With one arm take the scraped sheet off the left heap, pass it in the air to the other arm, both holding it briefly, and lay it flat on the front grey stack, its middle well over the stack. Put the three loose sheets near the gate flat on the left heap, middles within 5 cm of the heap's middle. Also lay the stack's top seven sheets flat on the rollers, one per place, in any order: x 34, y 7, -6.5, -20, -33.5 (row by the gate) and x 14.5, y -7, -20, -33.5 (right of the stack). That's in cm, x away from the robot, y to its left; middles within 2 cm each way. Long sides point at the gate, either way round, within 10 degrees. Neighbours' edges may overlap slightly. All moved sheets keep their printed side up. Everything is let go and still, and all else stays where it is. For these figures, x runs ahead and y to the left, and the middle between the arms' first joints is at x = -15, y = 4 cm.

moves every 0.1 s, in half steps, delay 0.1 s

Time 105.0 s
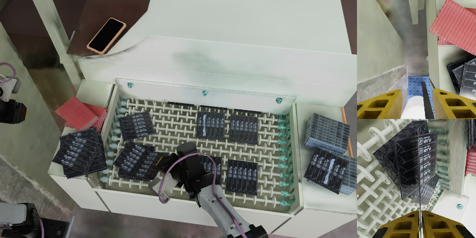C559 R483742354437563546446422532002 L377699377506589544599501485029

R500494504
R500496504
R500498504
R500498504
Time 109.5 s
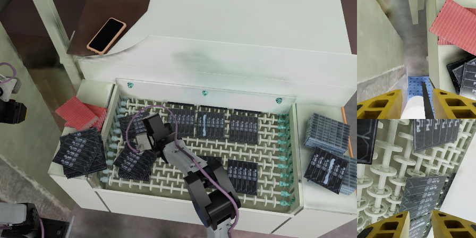C559 R485750389494580559471442576020 L377699377506589544599501485029

R467564448433430480494
R470576444430432478494
R473576448432438478494
R475574451437444480495
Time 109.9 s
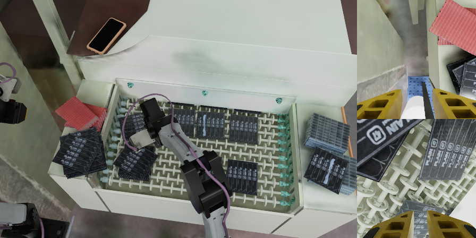C559 R478753390484591539448459575012 L377699377506589544599501485029

R472574468449456481495
R471578478459466483495
R475570490473478486495
R480562499483486489500
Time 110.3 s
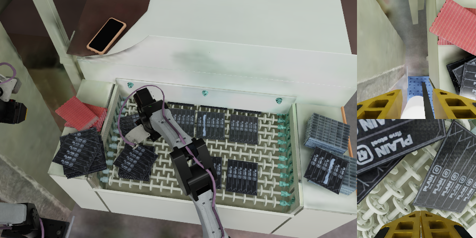C559 R470761395482596521434472570000 L377699377506589544599501485029

R489546487485490491500
R494536476485492491500
R500534466485492489507
R502534464483492489500
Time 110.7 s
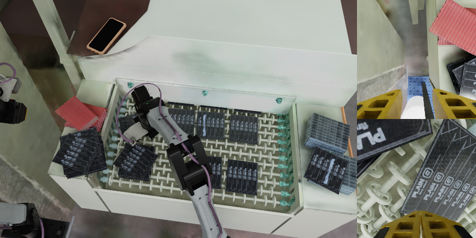C559 R468762397481596522434471569000 L377699377506589544599501485029

R504536464483492489500
R504536464483492489500
R506534468485492491500
R504524476490494493500
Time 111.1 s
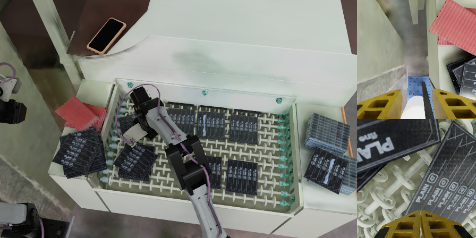C559 R468764395483597518432475569000 L377699377506589544599501485029

R505512486494496496500
R503506492
R504504496
R502504498
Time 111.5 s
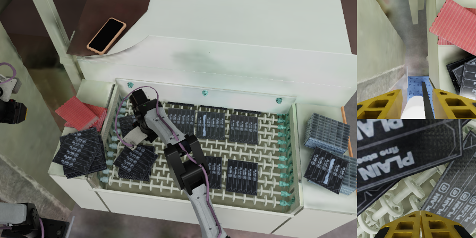C559 R468766393485598515430479568000 L377699377506589544599501485029

hold
hold
hold
hold
hold
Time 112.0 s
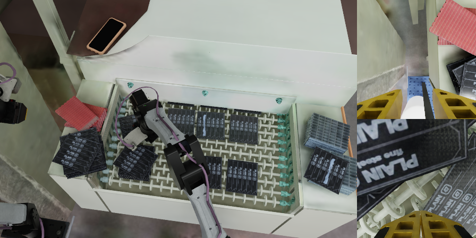C559 R468767393485598514429479568000 L377699377506589544599501485029

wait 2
R496514506502502500500
R493528512506504502500
R493532510504502502500
R494532506
R494518506502502500500
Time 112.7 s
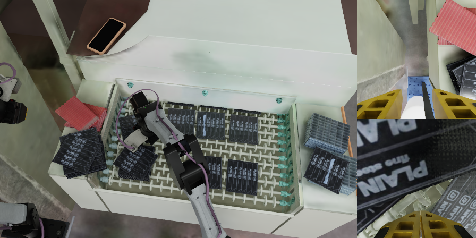C559 R469770392485598514429480568000 L377699377506589544599501485029

R496508504
R498502502500502500500
R500502498500502498500
R498502504496502496500
R499502510494500496500
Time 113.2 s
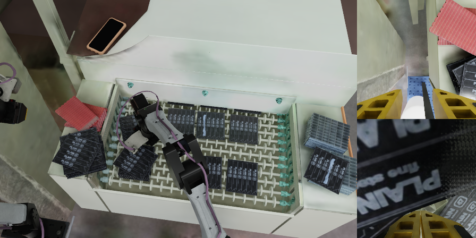C559 R469772392485598513429481568000 L377699377506589544599501485029

R492500527498502498500
R487498541504502502500
R486498539506502502500
R488500531506502504500
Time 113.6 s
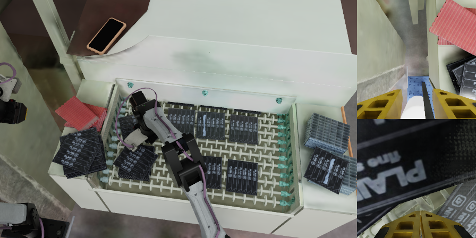C559 R468772394487599510429484569000 L377699377506589544599501485029

R495480516504506502500
R499458512506512504500
R488440539519532511540
R480428563531550520540
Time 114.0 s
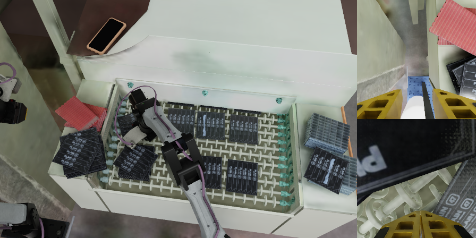C559 R468772396487599511432483571018 L377699377506589544599501485029

R479426575542564525528
R479424579550572527506
R485432555542566523500
R487440541535558520500
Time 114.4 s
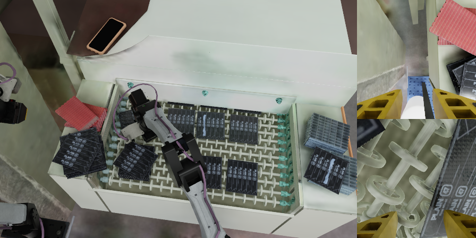C559 R467770401487596526456470585045 L377699377506589544599501485029

R489450521525536512500
R494460504514518505500
R492456506512508503500
R491454509512506505500
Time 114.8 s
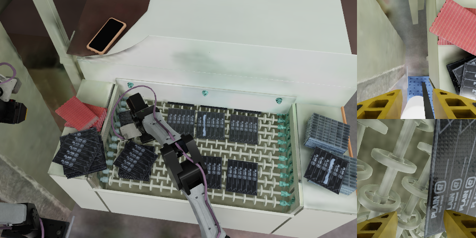C559 R467771401489594531466467588045 L377699377506589544599501485029

R491452511514504505500
R491452511512504505500
R489450515514504505500
R487446517514504507500
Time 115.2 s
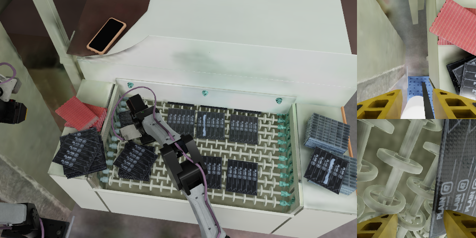C559 R467772400490595530467468589045 L377699377506589544599501485029

R489450517514504505500
R491462515512502505500
R497480512508502503500
R501498508
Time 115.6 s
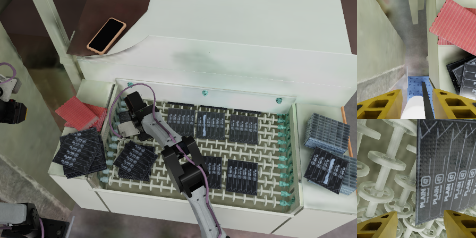C559 R466765401487592536468462587045 L377699377506589544599501485029

R502508502
R502510500
R502510500
R504510500
R502510498
R502510498
R504510498
R502510498
R502510498
R502508498
R502508498
R502508498
R502508498
R502508498
R502506498
R502506500
R500506500
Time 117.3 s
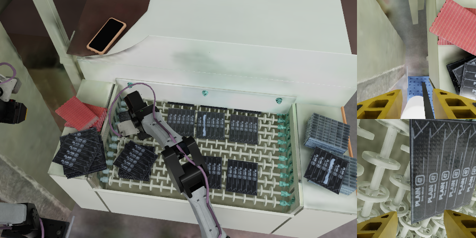C559 R465765402487592537469461587045 L377699377506589544599501485029

R500504500
R500514506499506492500
R501522512501510486500
R503524518503516482500
R501516516503516482500
R499504512505514484500
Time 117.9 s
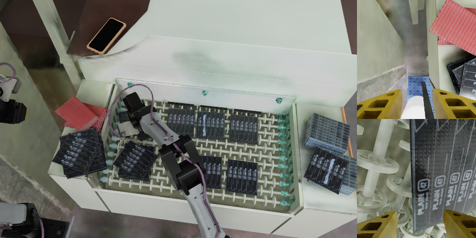C559 R466770404494593537471463588045 L377699377506589544599501485029

R501494508503510488500
R504490504503508492500
R504488502502504494500
R504488500
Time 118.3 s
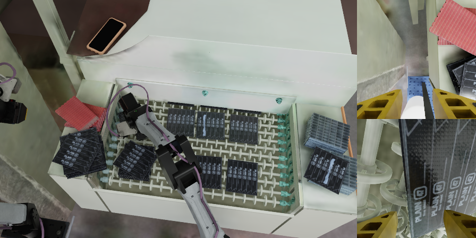C559 R466771405500592538473463589045 L377699377506589544599501485029

R502496500
R502502502498502496500
R502508502
R502514500496502496500
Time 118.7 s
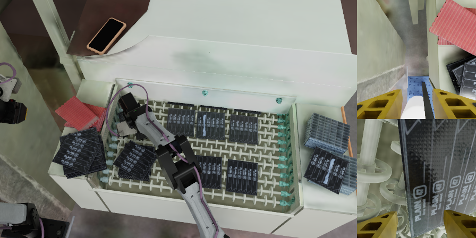C559 R466771405500592538473463589045 L377699377506589544599501485029

R504512498496502496500
R504510498
R506508498
R506508496
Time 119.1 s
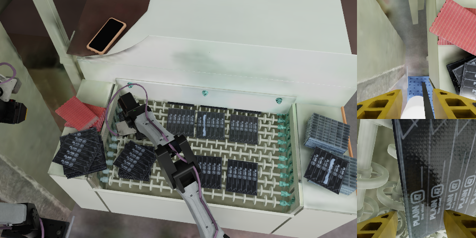C559 R465772406501593538473464589045 L377699377506589544599501485029

R506508496
R506508496
R506508496
R506508496
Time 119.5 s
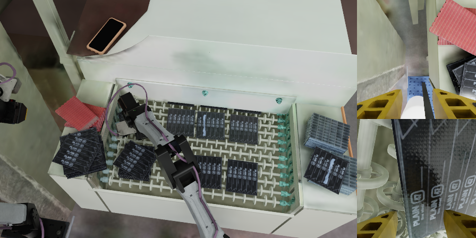C559 R465772406501593537473464589045 L377699377506589544599501485029

R506508496
R506508496
R506506496
R504506496
R504506498
R504506498
R504506498
R504506498
R504506498
R502506498
R502506498
R502506498
R498504506502500500500
R497504514504500500500
R495504514
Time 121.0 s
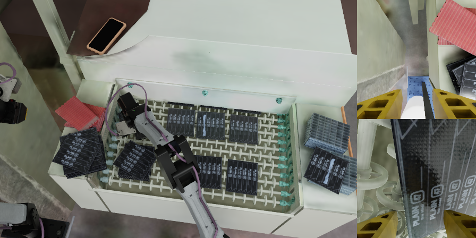C559 R465772406502593538473464589045 L377699377506589544599501485029

R493502516504498502500
R493500516506498502500
R493498518506498504500
R495502518
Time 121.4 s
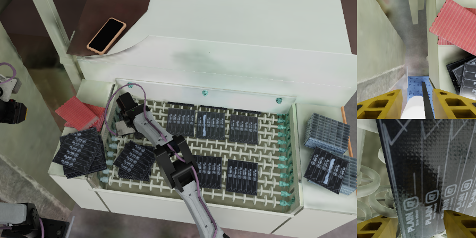C559 R464773407502592539473463589045 L377699377506589544599501485029

R495508516502498502500
R495514518
R495512518
R495512516
